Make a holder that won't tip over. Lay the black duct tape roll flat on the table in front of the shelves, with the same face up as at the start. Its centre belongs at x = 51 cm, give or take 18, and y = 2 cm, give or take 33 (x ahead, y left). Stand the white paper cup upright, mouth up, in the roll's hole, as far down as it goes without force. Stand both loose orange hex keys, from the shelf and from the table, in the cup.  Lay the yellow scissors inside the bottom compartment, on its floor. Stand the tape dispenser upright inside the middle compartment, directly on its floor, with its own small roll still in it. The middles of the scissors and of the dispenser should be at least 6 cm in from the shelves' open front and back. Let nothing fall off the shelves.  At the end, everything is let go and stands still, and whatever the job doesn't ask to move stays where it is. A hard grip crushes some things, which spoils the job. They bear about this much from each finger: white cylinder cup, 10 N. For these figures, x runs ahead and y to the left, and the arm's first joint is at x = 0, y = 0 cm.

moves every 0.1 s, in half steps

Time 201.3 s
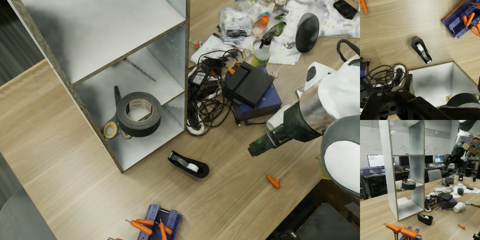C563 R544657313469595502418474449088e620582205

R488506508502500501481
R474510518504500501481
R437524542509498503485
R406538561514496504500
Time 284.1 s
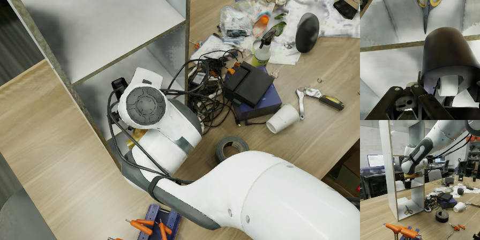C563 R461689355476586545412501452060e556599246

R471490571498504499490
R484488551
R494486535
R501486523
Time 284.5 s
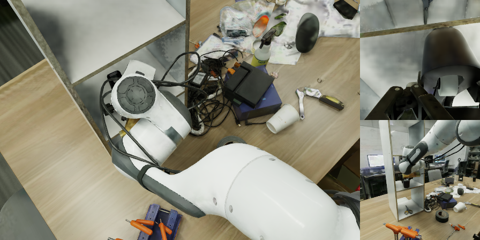C563 R458689361477586546412501453060e552604250

R506486519
R509486516
R509486516
R507490510
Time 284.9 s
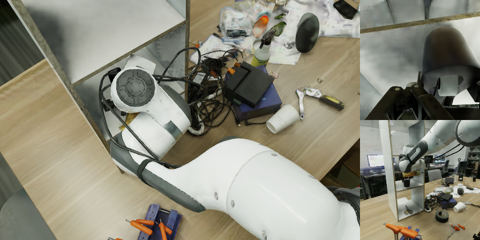C563 R458688363478587545411501454060e552604251

R503496503
hold
R498504494
R498502494
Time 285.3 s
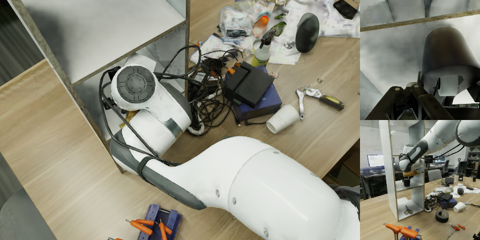C563 R458687363478587544411501454060e553604252

hold
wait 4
R498510507
R494520516
R492526517
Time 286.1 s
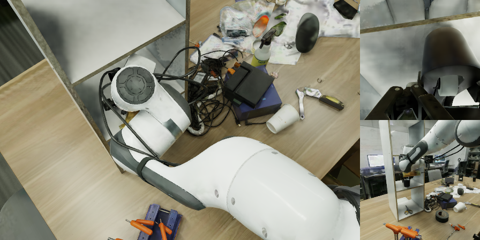C563 R458689363478587544411501454060e552605252

R492526517
R492516515
R492506515
R491502513
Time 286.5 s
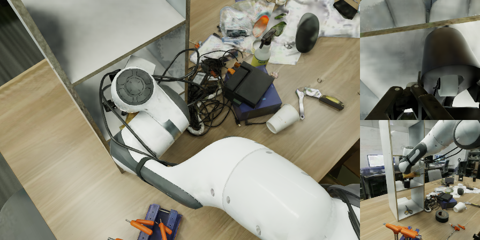C563 R458691363479588543411501454060e551606253

R491502513
R493502512
R493502512
R493502511
R494502508
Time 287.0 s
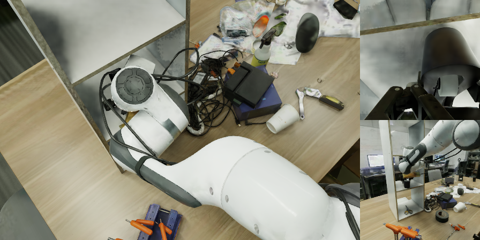C563 R458692364479587544411501454060e551607253

R495500506
R496500501
hold
hold
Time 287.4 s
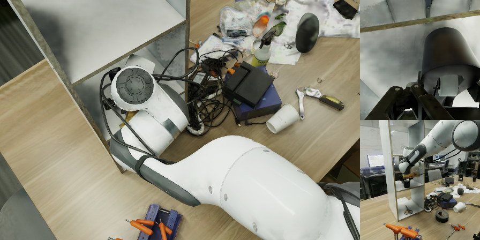C563 R457692365478587544411501454060e551607254

hold
R499500498500498500528
R499500498500500500528
R499500498500500500528
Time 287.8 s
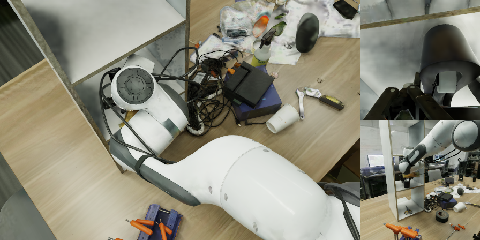C563 R457691366477586545411500454073e551607254

R505504494498500499521
R508512493497500497511
R508512493
R508512493
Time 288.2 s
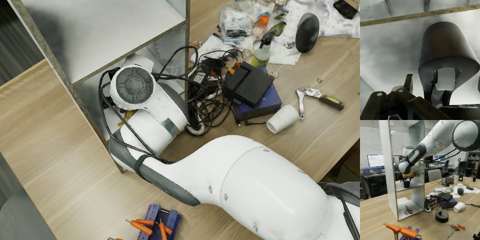C563 R456690366477586545412500453088e551607254

R508512493
R508508493
R507504496
R503502497
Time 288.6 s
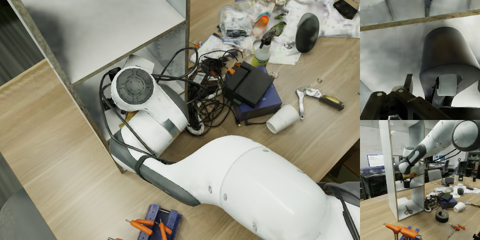C563 R457692365478587544411501453088e551607254

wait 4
R500496500
R500496500
R500496500
R500496500
hold
hold
hold
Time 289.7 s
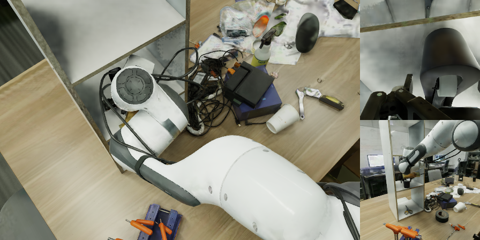C563 R457692365478587544411501454088e551607254

hold
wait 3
R512494476
R524488453
R544476416
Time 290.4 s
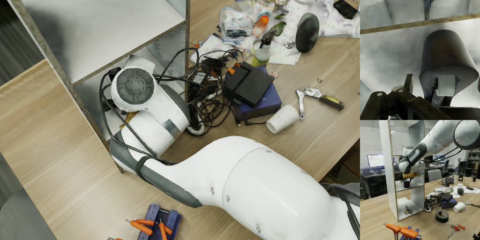C563 R458691363478587543412501453088e552605252

R561466388
R588456369501506504500
R610452359500510506500
R635466380497516511500
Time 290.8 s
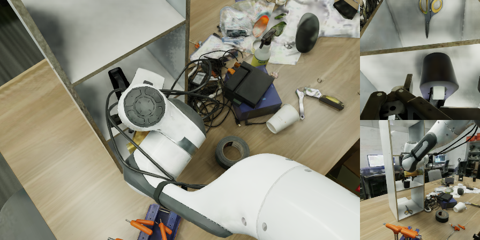C563 R467684347480588544411502455088e562594243

R651478405494520514500
R649496439492524517500
R637508463493524519500
R642518481492528521500
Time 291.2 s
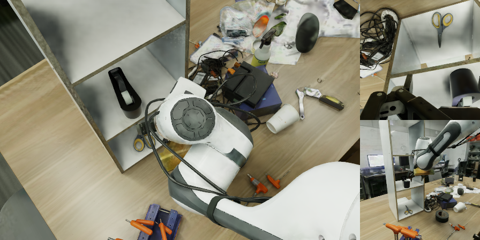C563 R488682341480588542406496465088e579584237

R650526493490534524500
R663534501489538526500
R669538508490540528500
R669544512490542528500
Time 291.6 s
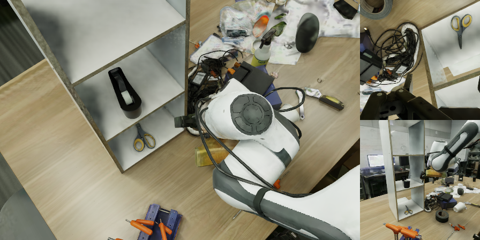C563 R513687344480589541402486484088e591581236

R663550514488542529500
R651556516488542529500
R639560519489540526500
R619558521492534521500
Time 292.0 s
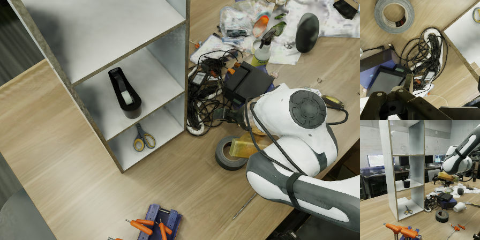C563 R537695348478590538404474507088e598580236

R603556524493530519500
R583550525496524516500
R569546528499522511500
R562544532502520506500
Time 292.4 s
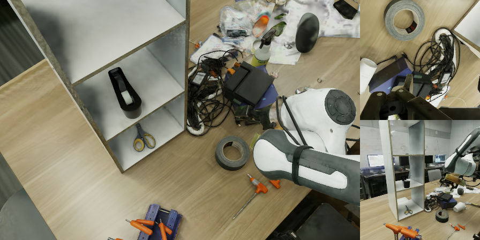C563 R549702350473590535408465520088e597581238

R563544536502520501500
R571546543502522499500
R584550550502524499500
R608570562496530501500
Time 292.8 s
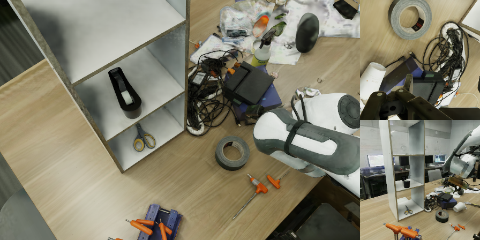C563 R558708353472589536413461529088e590583241

R625588569493534504500
R636604578489536505500
R642616585489538505500
R639626588487540504500
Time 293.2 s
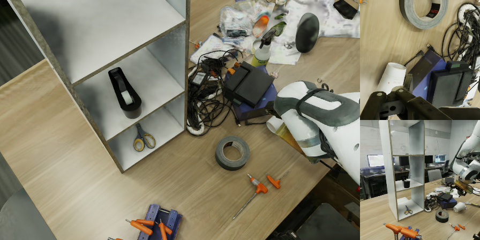C563 R575720361471589536423456546088e581589252

R637634589487540504500
R633642588486540502500
R633646588486540502500
R623640582486536502500
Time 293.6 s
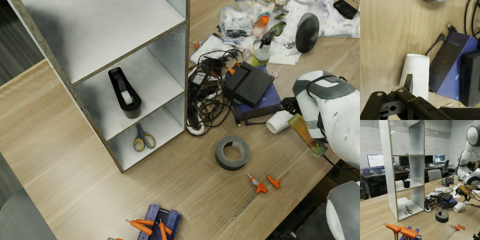C563 R591738371471589534435455561088e576602270

R613632579488534502500
R592606564490530501500
R572582554491526498500
R551552537495520497500
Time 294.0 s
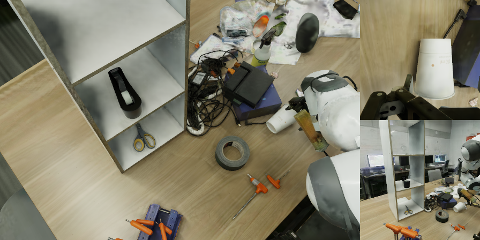C563 R602752379471590533443456569088e577615282

R535530525496516495500
R527516515498512494500
R526508509498512494500
R529506506498510494500
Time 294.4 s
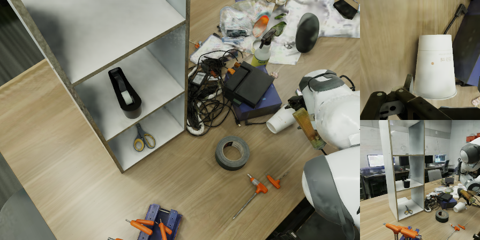C563 R602754381471590533444456571088e577618284

R532508503498510494500
R530508502498510494500
R528508502498508494500
R518504503498504494500
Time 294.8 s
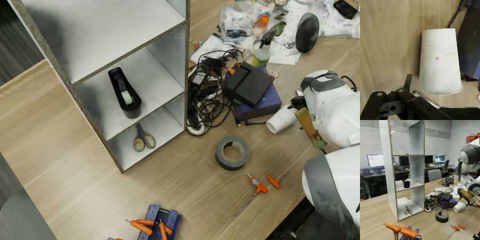C563 R605755381474590534447457573088e577619285

R509502502
hold
hold
hold
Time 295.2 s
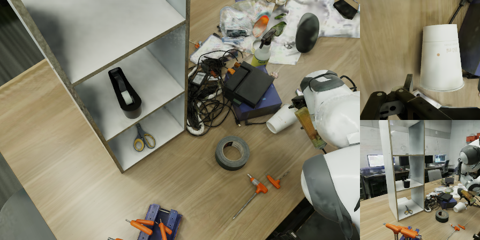C563 R606755382475591534447458574088e577619285

R499498496
R499498496
R497498497
R497498497
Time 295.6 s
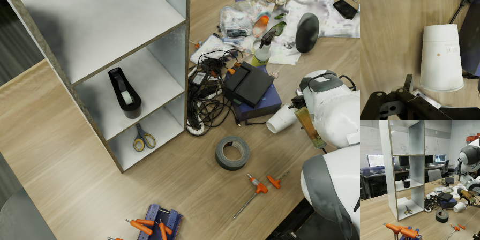C563 R606755382475591533446458573088e577619285

hold
hold
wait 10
R492520507
R483540513
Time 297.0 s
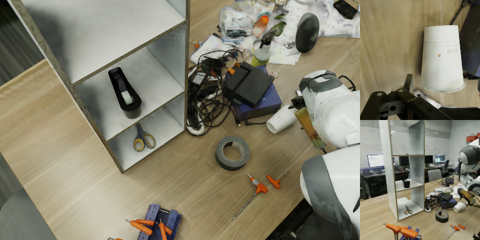C563 R605755381475591533446459574088e576620285

R477560521
R476574530
R478580540
R484578544
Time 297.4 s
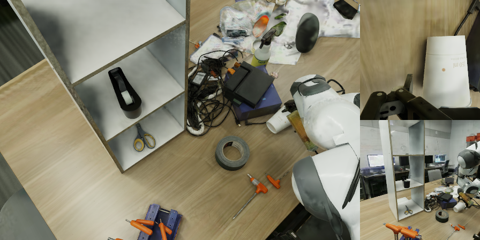C563 R601763382475592531445460573088e574625287

R488574545
R492568544
R501552533495502506500
R508536521488502508500
